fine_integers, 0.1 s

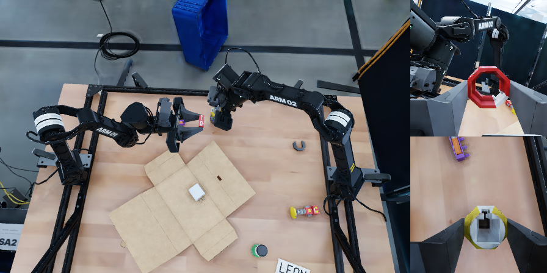R 261 -22 68, 6 44 -90, 99 -15 -1, 44. L 143 36 212, 3 -99 16, -96 1 26, 43. Camera -224 7 992, 38 1 -92, 5 -100 1
26149,-2195,6789,-21261,-18219,-4871,4363,14340,3566,21162,12088,-8915,10908,4343

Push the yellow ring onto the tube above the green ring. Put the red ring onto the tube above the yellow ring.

26157,-2180,6798,-21244,-18238,-4885,211,14323,3581,21143,12094,-8935,10890,0
